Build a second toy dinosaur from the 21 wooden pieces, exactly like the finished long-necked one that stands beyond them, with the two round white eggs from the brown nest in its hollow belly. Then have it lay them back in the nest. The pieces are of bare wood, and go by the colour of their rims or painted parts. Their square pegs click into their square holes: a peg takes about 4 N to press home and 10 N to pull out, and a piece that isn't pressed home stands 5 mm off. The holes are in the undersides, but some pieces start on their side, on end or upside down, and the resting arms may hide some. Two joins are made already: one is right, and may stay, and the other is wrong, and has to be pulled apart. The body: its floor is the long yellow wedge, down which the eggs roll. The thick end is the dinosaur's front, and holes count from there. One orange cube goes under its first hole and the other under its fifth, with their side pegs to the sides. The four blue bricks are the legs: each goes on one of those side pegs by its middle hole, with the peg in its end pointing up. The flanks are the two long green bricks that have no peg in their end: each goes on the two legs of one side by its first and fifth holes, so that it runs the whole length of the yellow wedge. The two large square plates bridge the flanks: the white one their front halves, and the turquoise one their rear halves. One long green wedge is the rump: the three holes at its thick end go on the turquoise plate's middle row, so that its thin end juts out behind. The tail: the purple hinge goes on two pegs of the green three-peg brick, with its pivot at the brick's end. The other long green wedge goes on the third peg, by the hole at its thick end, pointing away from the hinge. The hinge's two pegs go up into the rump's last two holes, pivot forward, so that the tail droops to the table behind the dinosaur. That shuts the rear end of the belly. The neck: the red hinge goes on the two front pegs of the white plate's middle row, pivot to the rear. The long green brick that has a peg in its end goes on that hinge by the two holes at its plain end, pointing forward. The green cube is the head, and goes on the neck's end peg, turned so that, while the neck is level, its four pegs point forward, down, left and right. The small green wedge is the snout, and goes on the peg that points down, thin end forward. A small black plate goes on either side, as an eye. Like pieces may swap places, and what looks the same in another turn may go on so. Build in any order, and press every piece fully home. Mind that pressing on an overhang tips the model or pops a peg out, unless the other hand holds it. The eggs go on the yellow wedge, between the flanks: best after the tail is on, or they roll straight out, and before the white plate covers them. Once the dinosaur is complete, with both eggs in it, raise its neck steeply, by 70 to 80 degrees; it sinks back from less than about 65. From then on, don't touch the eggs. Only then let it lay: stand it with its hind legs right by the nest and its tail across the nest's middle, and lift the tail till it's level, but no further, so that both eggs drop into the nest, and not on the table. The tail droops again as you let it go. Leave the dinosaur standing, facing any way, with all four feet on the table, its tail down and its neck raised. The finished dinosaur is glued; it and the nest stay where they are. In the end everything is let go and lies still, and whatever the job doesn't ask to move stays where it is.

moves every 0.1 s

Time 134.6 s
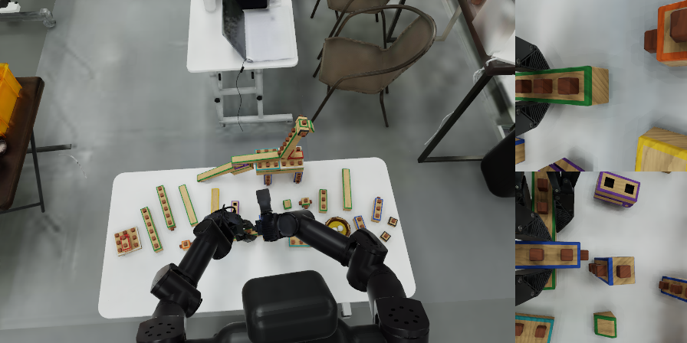C562 R506849371495595530599500517031e571749308 L495861368549587508483501599031e447756294

R498498504 L490514485497500503490
R498498504 L490514485497500503490
R499496502 L492511488497500502490
R499495501500500500490 L493509491
R500496501 L493508491
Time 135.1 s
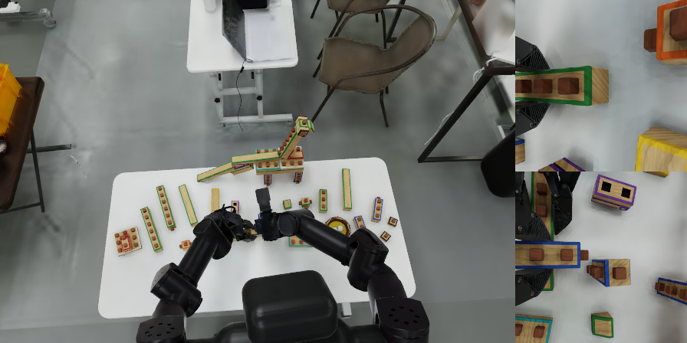C562 R505847372494595530599501517031e571749309 L495861368549587507484501599031e448756294

R502497499 L495506494499499501490
R502496498 L496503498
R502495499 L497502499500500501490
R503496499 L498501500
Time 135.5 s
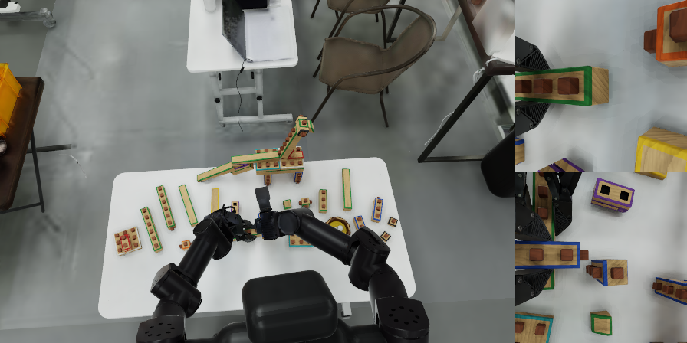C562 R505845371494595530598501517031e572748309 L495861367549587507484501599031e447756294

R502498500 L498501500
R503501500 L498501500
R503502499 L498501500
R503503498 L498501500
R503503498 L498501500
R502503498 L498501500
R502503498 L498501500
R502503499
R502503499
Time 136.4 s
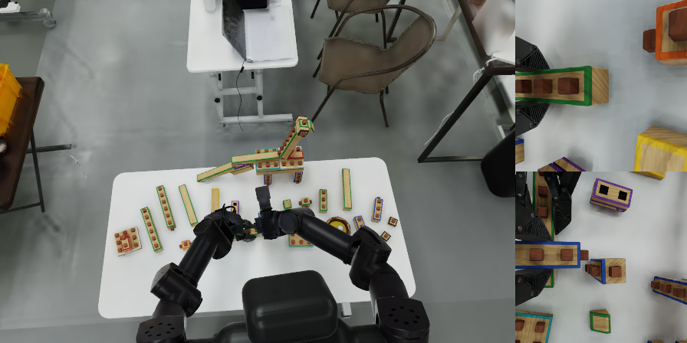C562 R506844372494595530599501517031e573748309 L495861368549587507484501599031e448756294

R501502498
R500502498
R500502498
R501502498
R501502498
R501502498
R501502498
R501503498
R501502499
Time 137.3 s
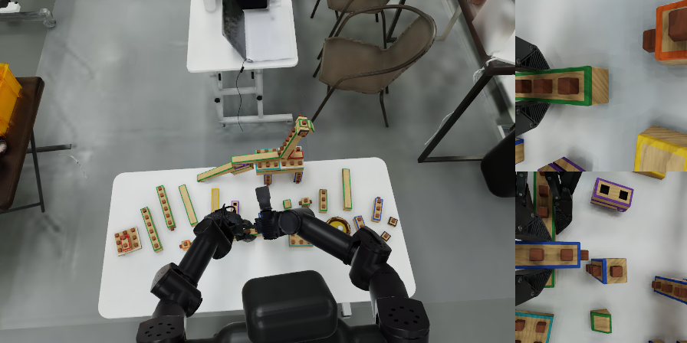C562 R506844372494595530599501517031e573748309 L495861368549587507484501599031e448756294

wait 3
L499500500
L498499501
L498499501500500500517
L499499501500500500517
L500499501500500500515
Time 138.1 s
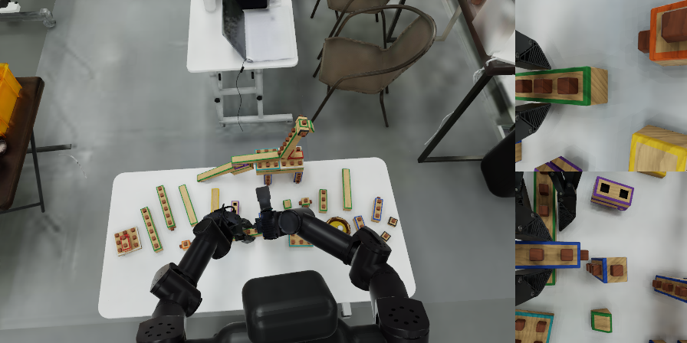C562 R506844372494595530599500517031e573748309 L494862367548587507483501599041e447756294

L501499501501500500507
L502498502
L503498501
L503498501
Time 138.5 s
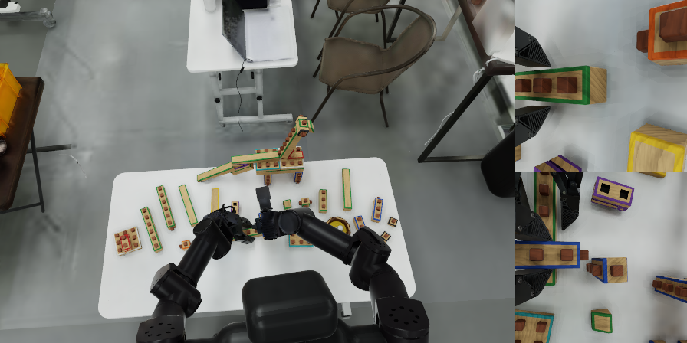C562 R506844371494595530599501517031e573748309 L494862368548588507483501599047e447756294

L503498501
L493481499
L483463498
L475462500503504501510
L475469501505509504510
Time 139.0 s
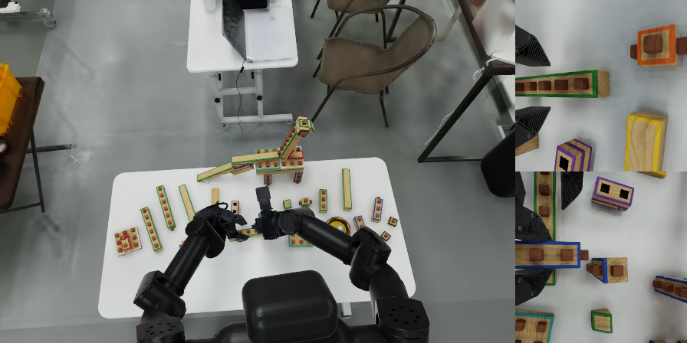C562 R506844371494595530599501517031e573748309 L487850367546588507487499599052e436758288

L481482504506513507508
L487493506508515508500
L491497507508516508500
L490498507508515508500
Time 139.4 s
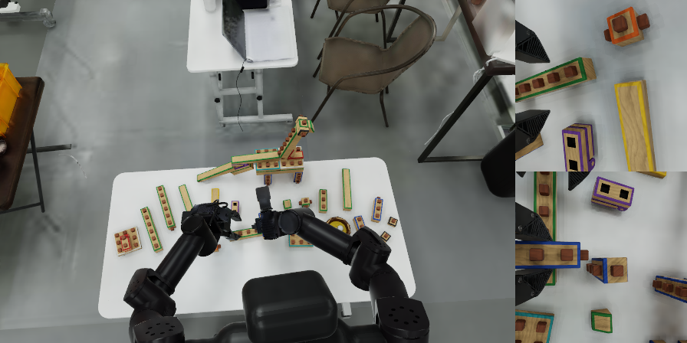C562 R506844371494595530599501517031e573748309 L481847368537593507509489599057e430755289

L490498507508515508500
L489499507508516509500
L490498508508516509500
L490498508508516508500
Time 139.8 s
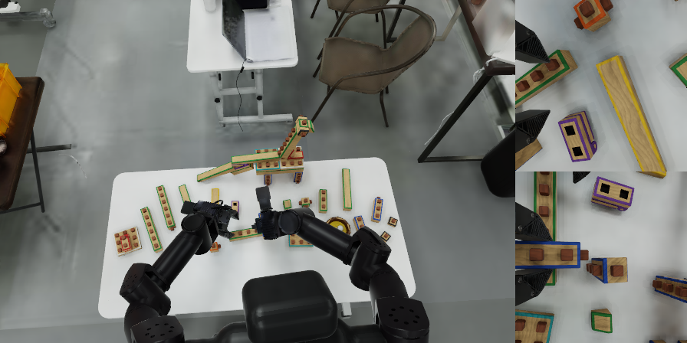C562 R506844371494595530599501517031e573748309 L476847371527596510533481593057e428753291

L490498508508516508500
L489498507508515509500
L490498507508515508500
L491498507507516508500
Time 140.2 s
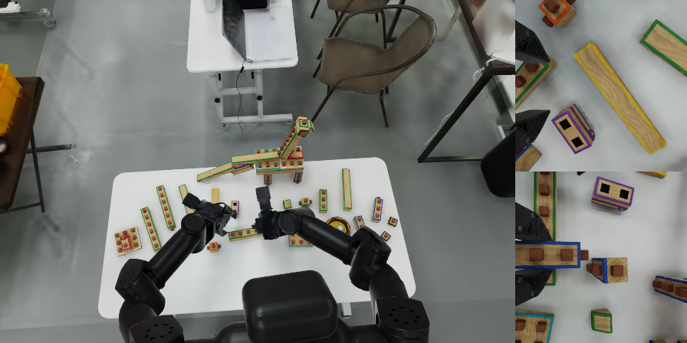C562 R506844371494595530599501517031e573748309 L471848373517597516555477580057e425750292

L490498507507516508500e496497502
L490498508508516508500e496497500
L490499506508515508500
L491500505507515508500
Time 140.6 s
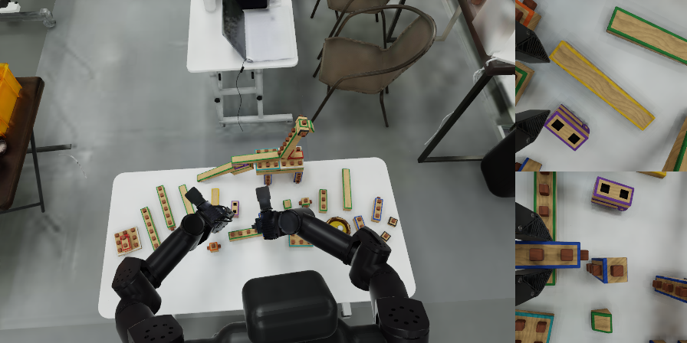C562 R506844371494595530599501517031e573748309 L466848375509597523574478563057e423749293

L492498506507516508500
L491498507508516508500
L491498507508516508500
L491499506507516509500
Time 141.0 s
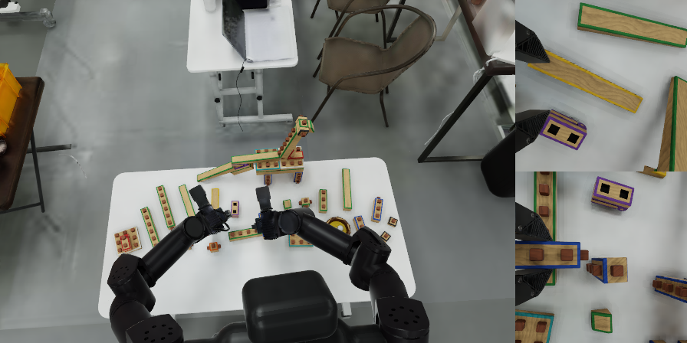C562 R506844371494595530599501517031e573748309 L462848378503595533589483542057e420746293

L491498506507515509500
L491498506508515508500
L495499503504509504500
L496500502503508504500
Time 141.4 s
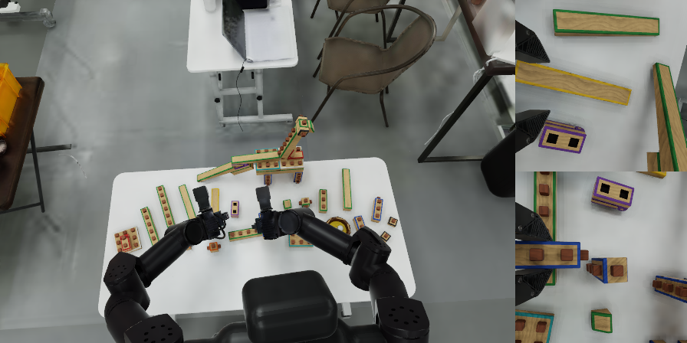C562 R506844371494595530599501517031e573748309 L459848380499592540596490525057e417744293

L496498505505510505500
L495499503505510505500
L495499503504510505500
L495499503504510505500
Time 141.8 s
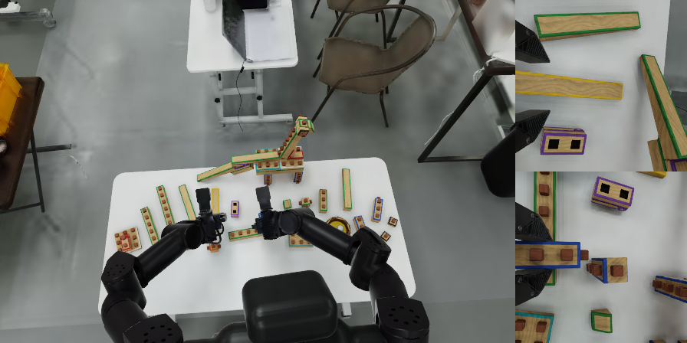C562 R506844371494595530599501517031e573748309 L456848381498589547599496511057e416743293

L495498504504510505500
L497499502503506503500
hold
L502499500
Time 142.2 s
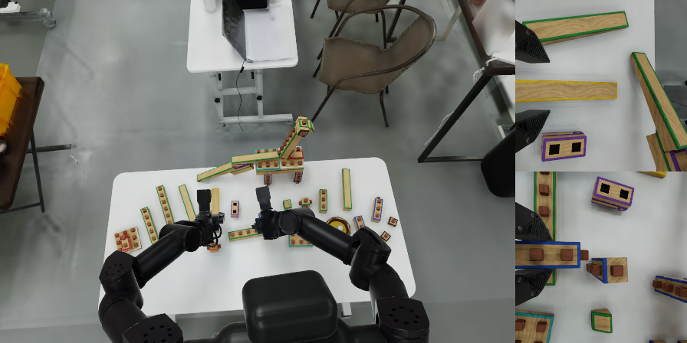C562 R506844371494595530599501517031e573748309 L454848382498587550600500504057e415742293

L502500499
L502500499
hold
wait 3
L502510506
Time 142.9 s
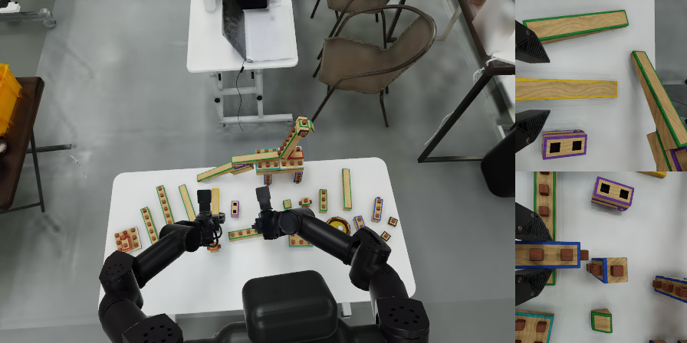C562 R506844371494595530599501517031e573748309 L455848382499587550600499504057e416743294

L503518511
L503519512
L503514512500501501500
L502510509
